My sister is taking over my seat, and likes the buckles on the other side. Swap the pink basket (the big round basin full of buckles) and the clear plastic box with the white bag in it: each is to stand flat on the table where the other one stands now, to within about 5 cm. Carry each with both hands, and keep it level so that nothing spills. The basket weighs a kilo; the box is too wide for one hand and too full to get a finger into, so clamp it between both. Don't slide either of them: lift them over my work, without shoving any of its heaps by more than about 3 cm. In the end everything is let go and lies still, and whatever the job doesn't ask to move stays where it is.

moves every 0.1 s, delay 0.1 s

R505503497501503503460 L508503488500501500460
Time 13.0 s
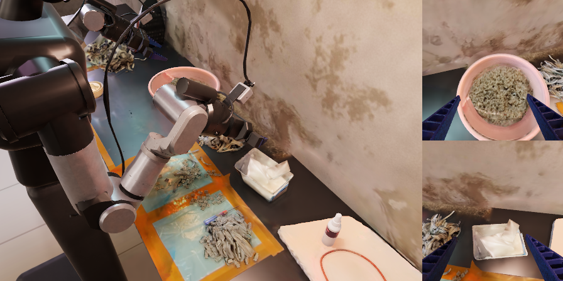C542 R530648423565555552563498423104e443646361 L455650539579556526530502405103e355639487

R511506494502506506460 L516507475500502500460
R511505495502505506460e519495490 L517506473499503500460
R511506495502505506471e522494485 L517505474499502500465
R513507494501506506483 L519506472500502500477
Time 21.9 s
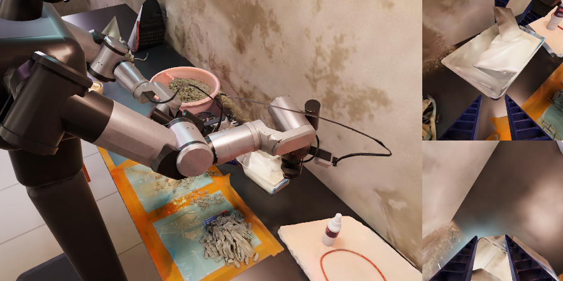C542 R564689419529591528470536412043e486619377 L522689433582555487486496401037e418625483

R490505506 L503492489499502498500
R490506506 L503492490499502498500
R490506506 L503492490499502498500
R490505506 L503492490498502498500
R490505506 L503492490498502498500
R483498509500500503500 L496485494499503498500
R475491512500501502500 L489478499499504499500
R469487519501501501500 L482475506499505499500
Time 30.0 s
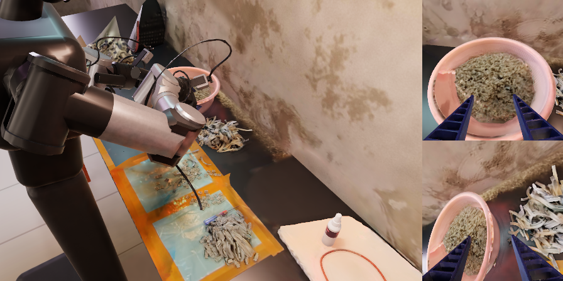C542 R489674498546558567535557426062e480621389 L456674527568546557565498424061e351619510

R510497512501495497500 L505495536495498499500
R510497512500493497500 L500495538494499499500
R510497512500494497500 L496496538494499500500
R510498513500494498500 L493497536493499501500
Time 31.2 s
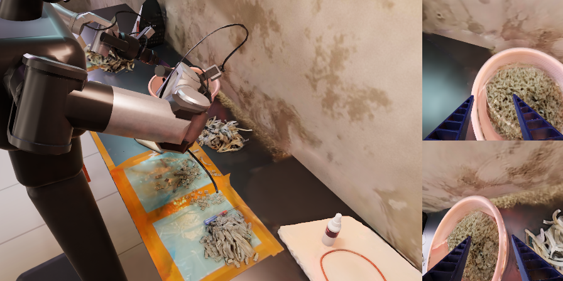C542 R496673510533555577554556437062e484614393 L451673558567560544566479428061e349594521

R500501504500498500500 L497501509498500501500
R500501503 L498501507
R500501502500498500500 L498500508
R500501503 L497502506498500500500
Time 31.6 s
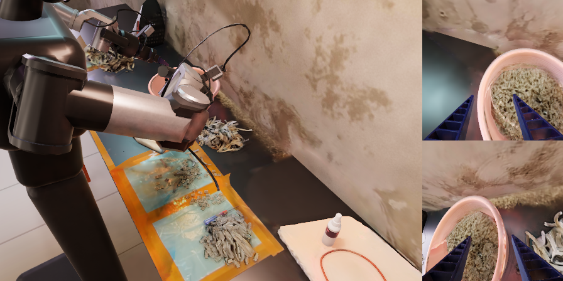C542 R496674511532555577555556438062e484613394 L450674561566561543566478428061e350592522

R502501502500498499500 L497502506
R501501502 L498500507
L499500503
L500499502
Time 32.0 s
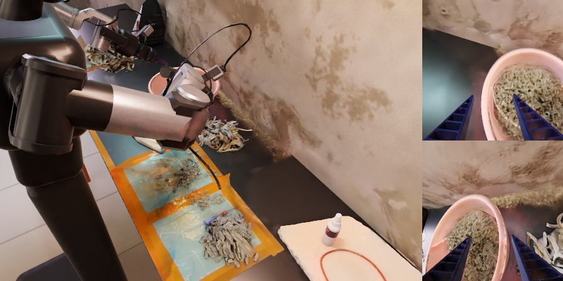C542 R497675511530555578556556439062e484612394 L449674563566562541566477429061e350591522

hold
hold
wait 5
R501512501499499499484 L497513500499499500484
R501522503499499497484 L496523499498498499484
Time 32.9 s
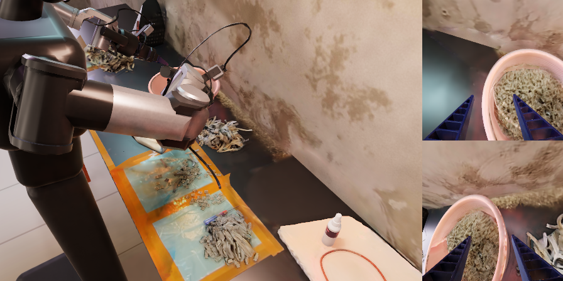C542 R497674512530555578557556439062e484612394 L450674563566562542566477429061e350591522

R502525501498499497490 L496527496497498499491
R501516499 L498514498
R504510502 L502510501
R503510506 L506511501
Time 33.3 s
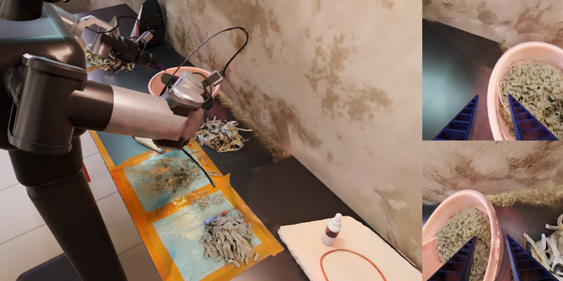C542 R497682513530555578560553440046e480615397 L448682564566562542568476430046e350597520

R503510506 L507512500
R504508504 L506510500499499499500
R503506503 L505508500
R503505503 L505507500
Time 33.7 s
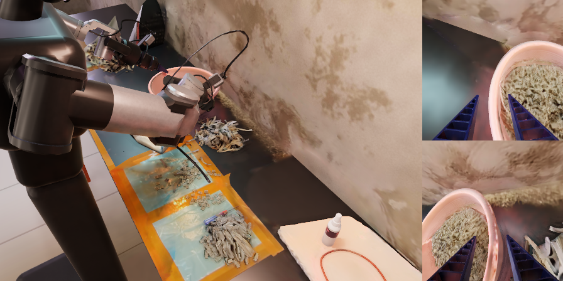C542 R498685515530555578560553440046e477616400 L449685565566562542568475431046e352601520

R503504503 L505506500
R502504503 L504507498
R502505503500500499500 L504507498
R501504502 L504506498
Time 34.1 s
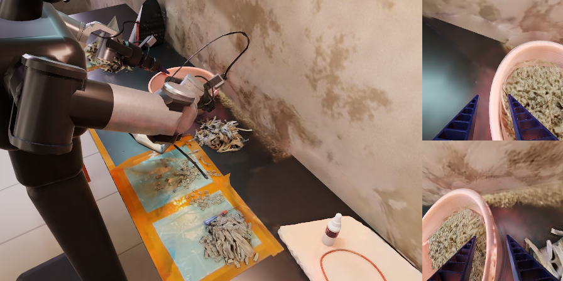C542 R499687517530555578560553439046e475616403 L451687566566562542568475431046e354603520

R501502500 L503503498
L502502497
L502502497
L502502497
L502502497
L502502496
L502502496
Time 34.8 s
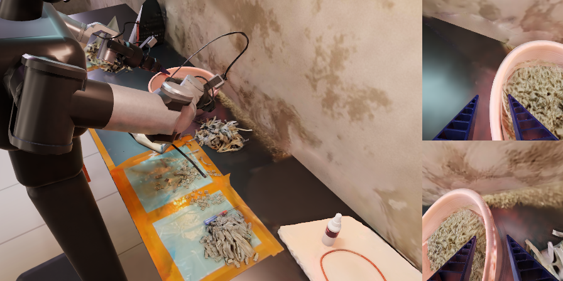C542 R499688517531555578560552440046e474616404 L451688566566562542568475431046e354603520

L501501498
L501501498
L501501498
L501501498
L501501498
L501501498
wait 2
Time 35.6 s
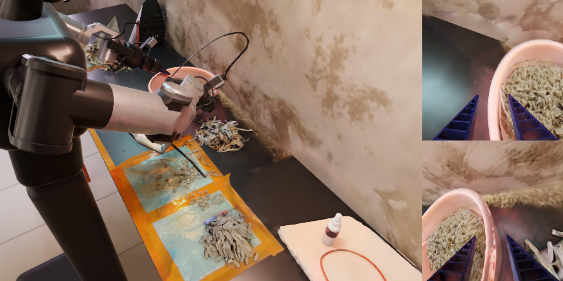C542 R499688517531555578560552440046e474616403 L451688566566562542568474431046e355604520

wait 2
R501500500500500500460 L500500500500500500460
R501500500500500500460 L500500500500500500460
R501500500500500500468 L500500500500500500467
R501500500500500500487 L499500500500500500485
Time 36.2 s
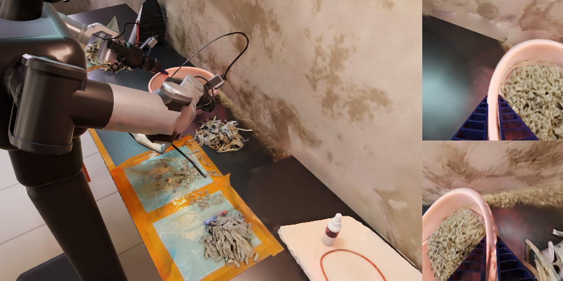C542 R499688517530555578560553440014e474616403 L452688565566562542568474431015e355604520

R501500500500500500487 L499500500500500500485
R501500500500500500487 L499500500500500500485
R501494500 L499494500
R501487500 L499487500
R500472502 L500472503
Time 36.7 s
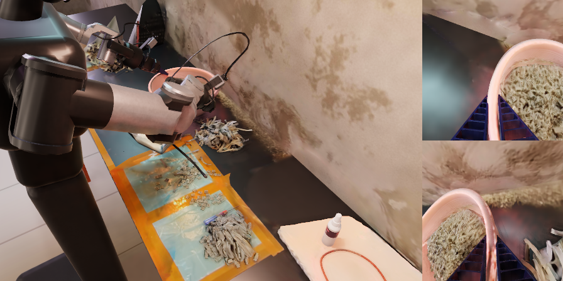C542 R499687516531555577559552439014e475615403 L452688564566563541568473431015e354603520

R499459504 L500460506
R500470504 L501471507
R499487504 L501487506
R498496503 L499496505
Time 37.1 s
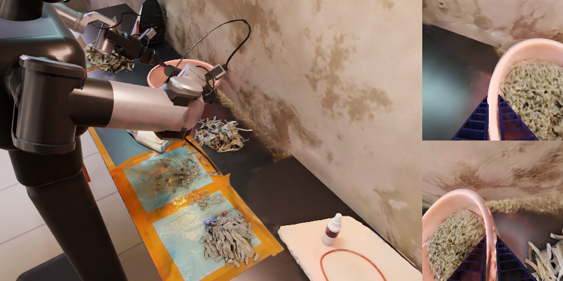C542 R499678516531555577559552439014e480611401 L452678564567563541567473431015e353595522

R499496503 L499496505
R499496503 L499496505
R499496503 L499496506
R499496503 L500495506
R499496503 L500495506
R499496503 L500495506
R499496503 L500495506
R499497502 L500495506
R498498501 L499496505
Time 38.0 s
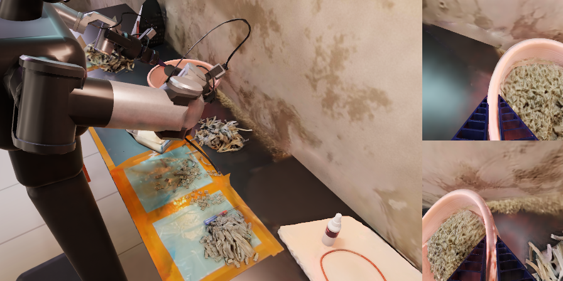C542 R500677517531555578560552439014e481611401 L452678564566563541568473431015e353595522

R498499501 L499497504
L499498503
L500498503
L500498502
R506492488500501500490 L507490492
R512484477 L514482481
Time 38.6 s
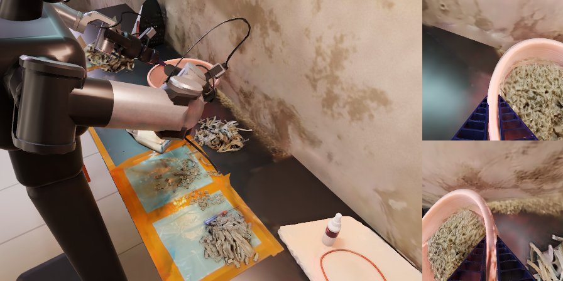C542 R499677517531555578560552440014e481611401 L452678565566562541567474431015e353595522

R519485470500502500490 L521481474500501499490
R518490469 L522486473
R518494468 L522490473500502500490
R519498467499502500490 L523494472
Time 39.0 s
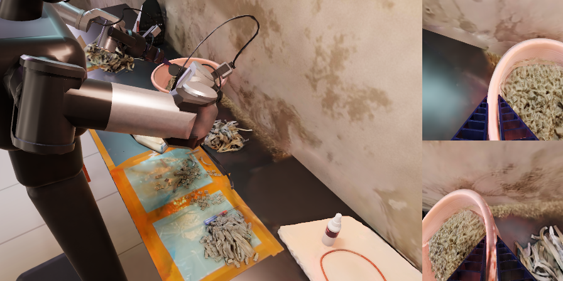C542 R506670506532554578560552439014e489608389 L459672554566562541567474430015e355594523

R520501467499503500490e508504469 L524497472500502499490
R520503467499503500490e506505469 L524499472
R520503466500504501490 L524499472500503500490
R520502466500504501490 L525498471500503500490
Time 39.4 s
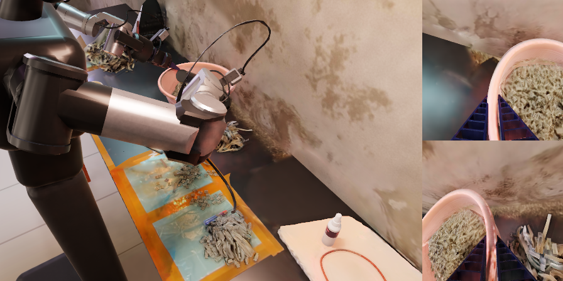C542 R513669495534554577558552438014e493608378 L467671545567562540566474429015e360599523

R520501467499503500490 L525498472500503499490
R520501466499504500490 L525499472500504499490
R519502465500504500490 L525498472500504500490
R518502465500504500490 L525498472499504500490
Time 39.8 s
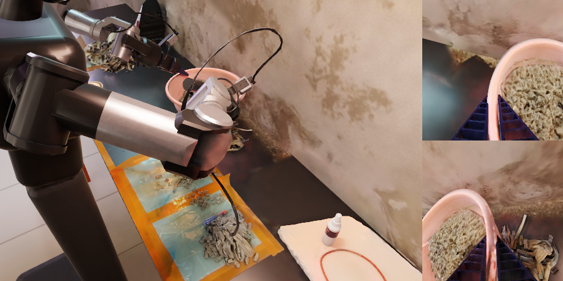C542 R521669481537554575555552435014e495606365 L478670532569562536562475426015e368605521

R518501465499505500490 L525499472499504499490
R517501464499505500490e496502470 L526499473500504499490
R516502464500505500490e494503470 L526499473500505500490
R515502464500506501490 L526499473500505500490
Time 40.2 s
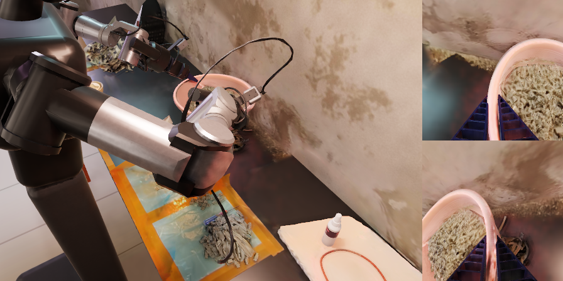C542 R528669467542554573551552432014e494605354 L487670521571563532557474422015e377609519

R515502464499506501490 L526499473500505499490
R514502465500506500490 L526499474500506499490
R513502464500507500490e491501473 L526499474500506499490
R512502462499507500490 L526499472500506500490
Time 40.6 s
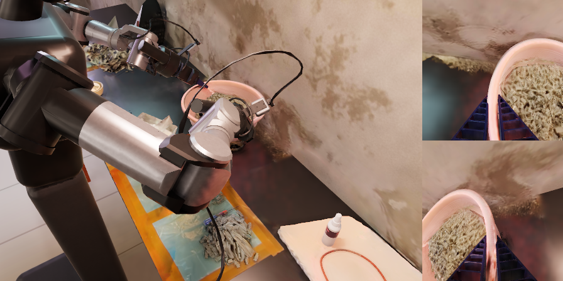C542 R533669454547554569545552428014e492604343 L497670511574562526551474418015e386612517

R512502463499507500490 L526499472500507500490
R512501464500507500490 L527499473500507499490
R511502463500508500490 L527500473500507499490
R510502463499508500490 L527500473500507500490
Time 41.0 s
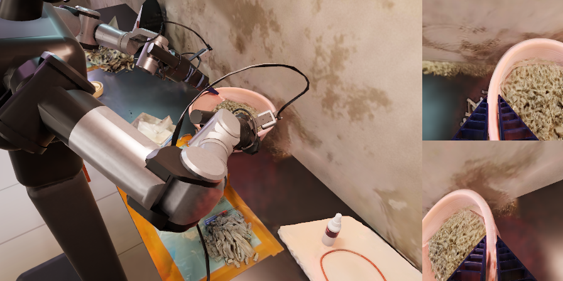C542 R538669440554554565538553424014e489603334 L508670500576562519543474413015e396614513

R509502464499508500490 L526499473500507500490
R509501464499508500490 L527498473500508499490
R508502464499508500490 L526499473500508499490
R508502465500507500490e485500481 L526499472500507500490
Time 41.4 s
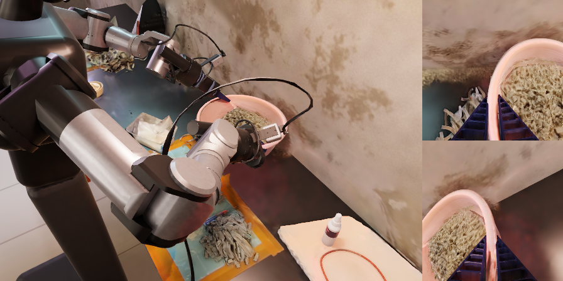C542 R541669426561554558530552420014e485601326 L518671489577563510533474409015e405613508

R508502465500507500490e485500481 L526500472500507500490
R508502465499508500490 L526499472500507499490
R510504466499507501490 L525502472500506499490
R511507466499505501490 L524504470500505500490
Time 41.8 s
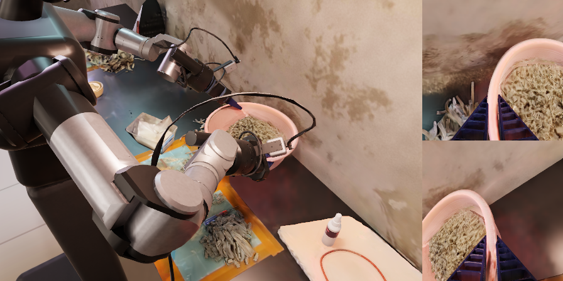C542 R544669414566554553522552418014e480600320 L527671479578563504525474407015e413612502

R512509467499504500490 L522505471500504500490
R510518475 L516515478
R507526482 L510523485
R503528487e489520500 L505524489
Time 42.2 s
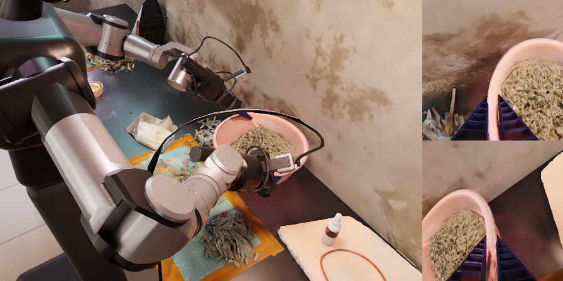C542 R549673404568554549518552417014e477599316 L535674469578562500520474405015e421613493

R503522489e490517500 L504519491
R501513492 L503511494
R500512494 L501509496
R500513496 L501510498
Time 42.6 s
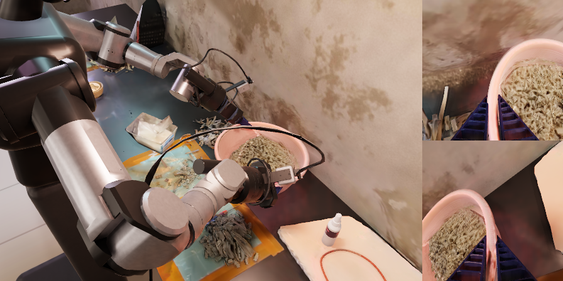C542 R550681401568554549518552417014e474605317 L537682467578563500520475405015e423616487

R499514495 L500511497
R499512495 L500509497
R499511496 L500507497
R499510496 L500507497
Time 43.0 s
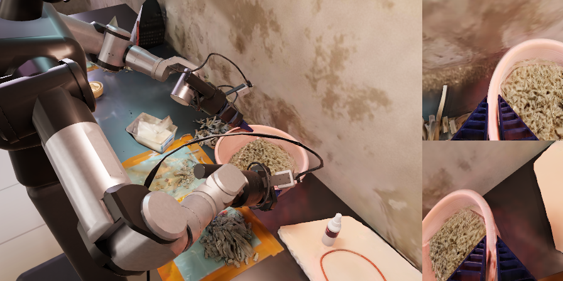C542 R550684401568554549518552417014e473608318 L537686467578563500520474405015e423617485

R499509495 L500506497
R499509495 L500506497
R499509495 L500506497
R499507495 L500503497e502497500
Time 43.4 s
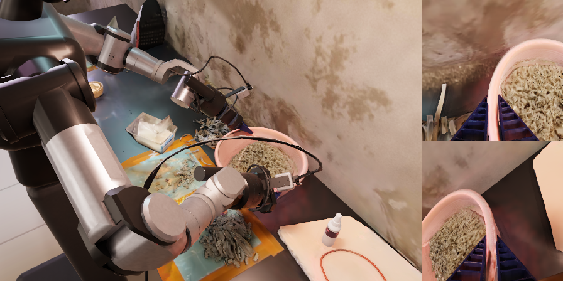C542 R550687401568554549518552417014e472610318 L537688467578562500520474405015e424618484

R499505496 L500502497e502496501
R498504496 L499502498
R498504497 L499502498
R498504497 L499502498
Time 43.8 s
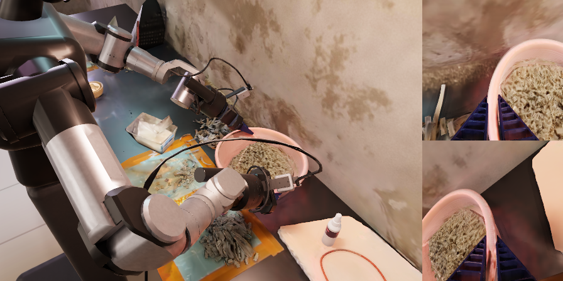C542 R551687400568554549518552417014e472611319 L537689466578562500520474405015e424617484

R498504497 L499502498
R498504497 L499502498
R498504497 L499502498
R498503497 L499502498
R499503497 L499502498
R499502497 L499502498
R499502498 L499502499
R499502498500501500527 L499502499499501500525
R499502498500501500527 L499502499499501500525
R501500498500501500521 L498502499500500500520
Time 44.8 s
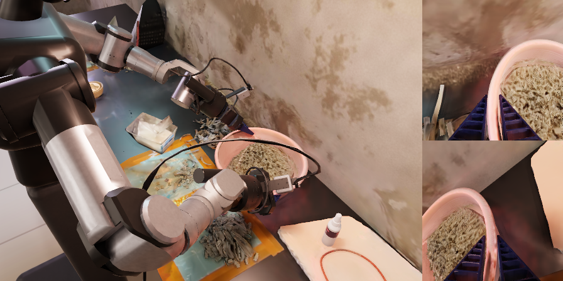C542 R550688400568554549518552416019e472611319 L537689466578562499519474406019e424617484

R502500498 L499501498
R501500498 L498502496
R501500498 L498502497
L498502497
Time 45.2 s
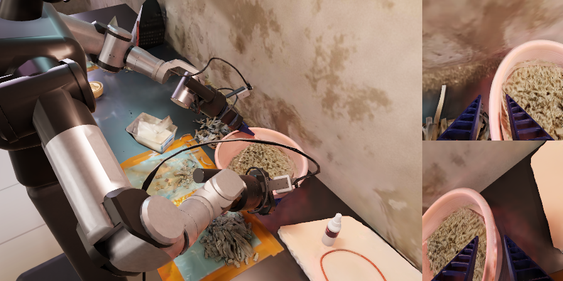C542 R550688400569554548518552416040e472611319 L537688467579562500520474405039e424617484

R494484494 L491487497
R488468490 L484471497
R484466502500498499500 L478471500498500500500
R482473515499497499500 L473479500497499501500
R482478519499497499500 L470486504498498502500
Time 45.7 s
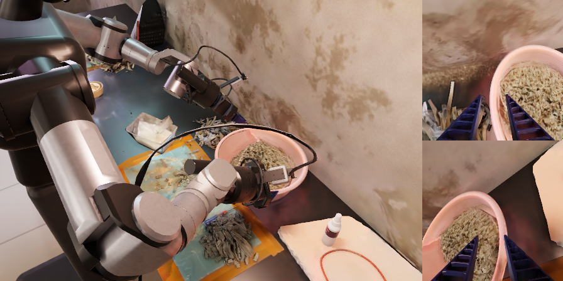C542 R545677400568554549519552416040e472604314 L530679469578563501522474406039e419615494

R484482525498494496500 L470489504496495502500
R485488529497491494500 L468494507493491503500
R488492527498491495500 L473497506494492503500
R488494527497491494500e502511508 L473498507494491504500
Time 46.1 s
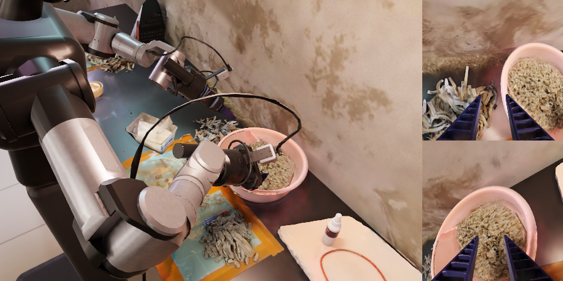C542 R539671410566552554531547417040e474603315 L519675473575566505532469410039e411615503

R486495530496489493500e502514510 L469499508492488505500
R489496522498493496500 L477501505494491504500
R487498519498493495500 L478501505494492504500
R480499523496490493500 L471501509493489504500
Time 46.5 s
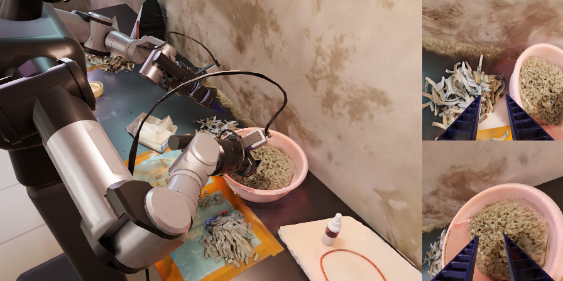C542 R534669421563548560545540420040e475607318 L509674477570570510547465419039e405616506

R483500518497492496500 L477502508495492503500
R482500516497492496500 L477502505494492504500
R476501518496490494500 L472502509492488505500
R479501515497493496500 L478502507495491503500
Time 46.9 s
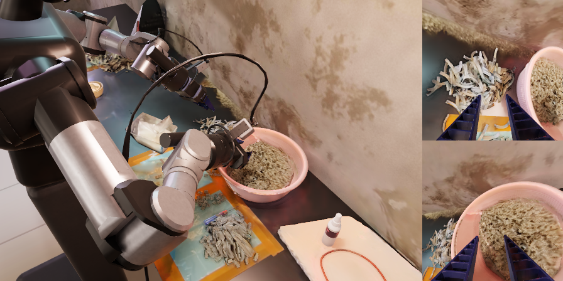C542 R526669429559546566559532426040e475609321 L499674482564575514561461431039e400616509

R479502513496493496500 L477503505495492503500
R473503516495490494500 L470503508493489505500
R477503513497492497500 L476503507494492504500
R477504510497492497500 L477502506494492503500
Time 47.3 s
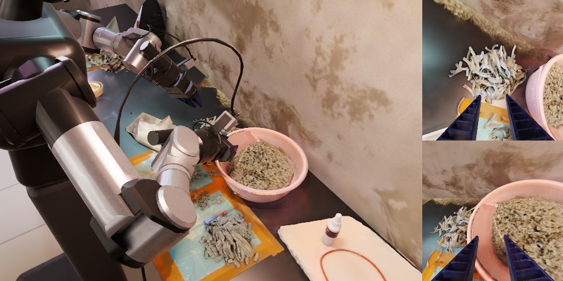C542 R516669435553546571570523432040e476612323 L489675486558580517572460443039e394616512

R472504511495490495500 L470503508493489505500
R475504509496492497500 L476503507495491504500
R476503509496492497500 L477502505495491504500
R471505509495490495500e498508505 L470503507493489505500
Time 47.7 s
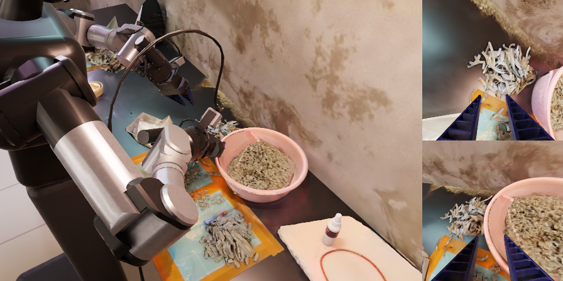C542 R507671439548547574578516440040e476613325 L480675490552584518580460455039e389616514

R474504508496492497500e497508504 L475503507495491504500
R475507506495492498500 L475503506495491504500
R470508507494490497500 L470504506493489504500
R474505507496492498500 L474503506495491503500
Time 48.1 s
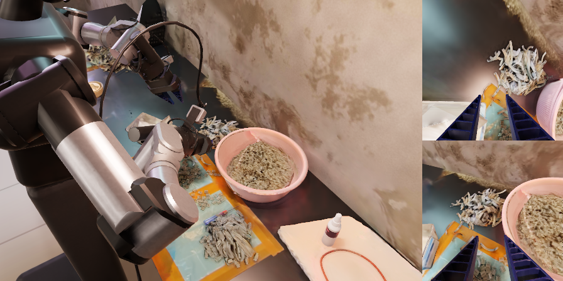C542 R495673443539550577587506451040e476616327 L468676494543589519589463474039e383615516

R473505506496492498500 L474504505495491504500
R469507507495489497500 L469504505493489505500
R473506506496491498500 L474504505494491504500
R475506505495492498500 L474504505495492504500
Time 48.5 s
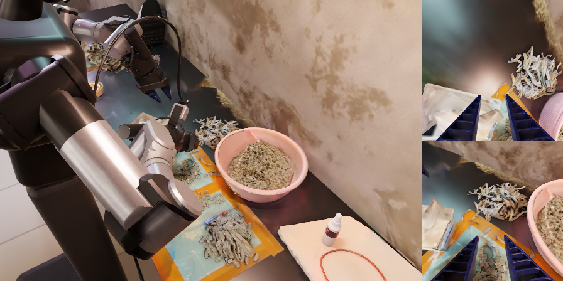C542 R484675446531553578593500463040e478617330 L458677497535592518593466489039e376613517

R469507507494489497500 L469505505494489505500
R473505507496491498500 L473505505495491504500
R475506505496492498500 L474505504495491504500
R473508505495491498500 L473505504494490504500
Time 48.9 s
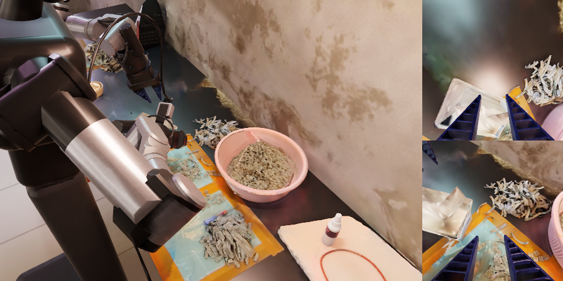C542 R472677449522558578597494477040e479619336 L447679500527595515596472505039e368611519

R474507506495491499500 L474505504495491504500
R486504503497495499500 L485504501497495502500
R490504502498496499500e498505504 L489505499497496501500
R489507502498495499500 L488506499497496501500
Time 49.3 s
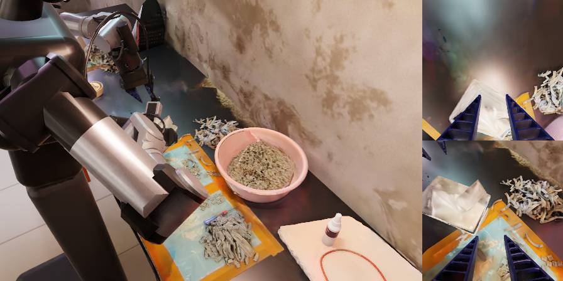C542 R464679451516561577599491487040e480621340 L439680503521597513596477516039e363609519

R490508502498496500500 L487506501497496502500
R492507500497497500500 L490505499497496502500
R494505501498498500500 L492505500498497502500
R495504500498498499500 L492504499498498501500
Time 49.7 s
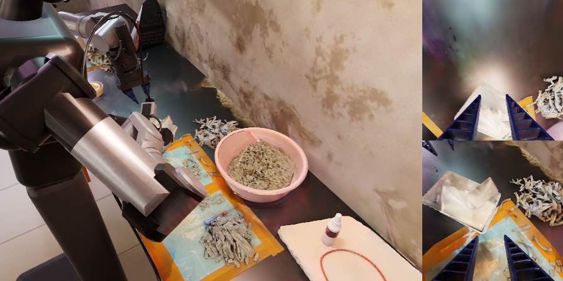C542 R458681452511563577599490494040e480623342 L435682503519598511595479523039e359608519

R496505500 L493504500498498501500
R496504500499499500500 L493504499498498501500
R497505500498498500500 L494503499498497501500
R497505500 L494503499499498501500
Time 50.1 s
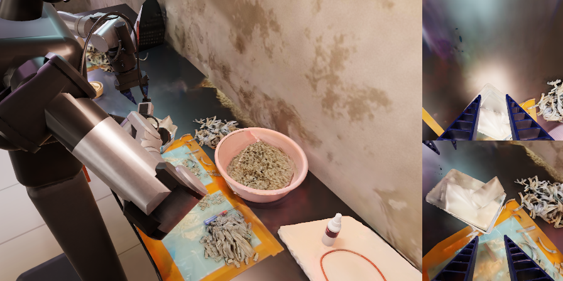C542 R456682452509564576599490497040e480623344 L432683504517598509594481527039e358607519

R499502500 L496503499
R500502498 L498502498
R501502498 L499501497
R501502498 L499501497
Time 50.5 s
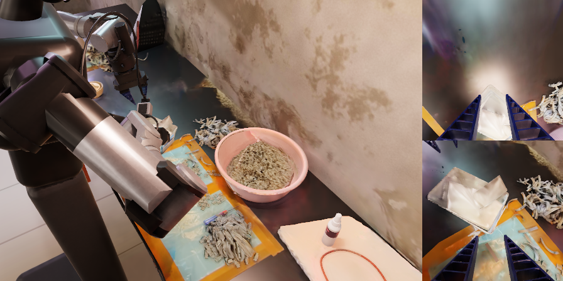C542 R455683453508565576599490498040e480624345 L431683504517598510594481528039e357607519

R501502498 L499501497
R501502498 L498501497
R501502498 L499501498
R501502498 L499501499
R501502498
R501501499
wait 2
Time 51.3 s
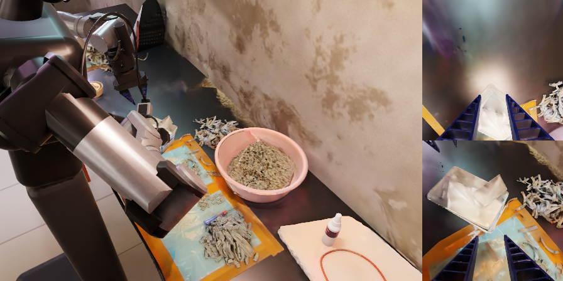C542 R455683452508565575599490498040e480624345 L431683504516598509594482528039e357607519

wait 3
R501511501501498500500 L500512500499499500500
R502523503501497500500 L500523500499498500500
R503533503500498500500 L501530495497498500500
R500533507501498500500 L503532492497498499500
R496524510 L506523488496498498500
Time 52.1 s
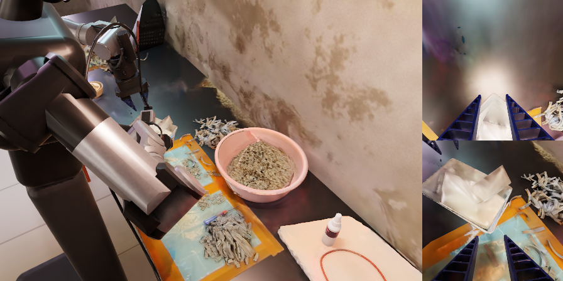C542 R456692455506564577599489501040e479625345 L432692504517598508594482530039e357611517

R494514512 L507513483494499498500
R491502514501499501500 L509504485494501497500
R492496512502498501500 L509501485495501497500
R493494509 L508498490497500497500
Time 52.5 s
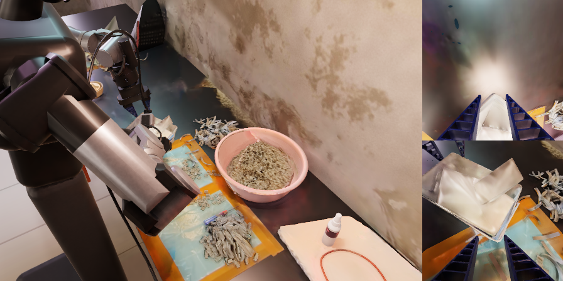C542 R454697459505563577600490502040e476629349 L434697499519598502593481532040e357614515

R493493507 L508497490498500498500
R492487506502498501500 L508491491498500498500
R492481506503498501500 L508485491498501498500
R492473506503498501500e503497499 L508476492498501497500
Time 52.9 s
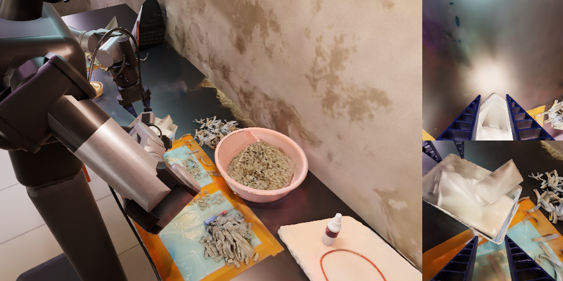C542 R454695459505564577599490502041e477628350 L433696499519598501593482532040e357614515

R492468506502498501500 L508471493498501497500
R492477506503498501500 L508480493499501497500
R493487507503498501500 L509491493499501497500
R492493505502498502495 L507496492498501498500
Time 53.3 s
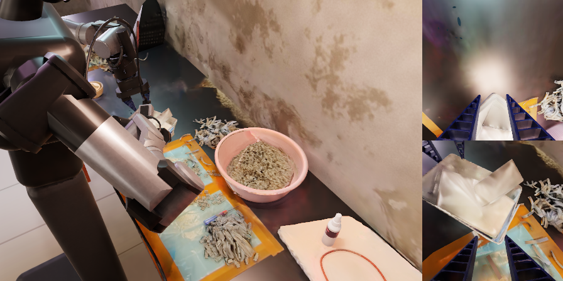C542 R455688459505563577599489502042e479627350 L434689499519598502593481532041e357611517

R491493505502498501495 L507497492498501498500
R492493506503498501500 L507497493498501498500
R491493506503498501506 L507497493498501498500
R491493506502498502500 L507497492498500498500
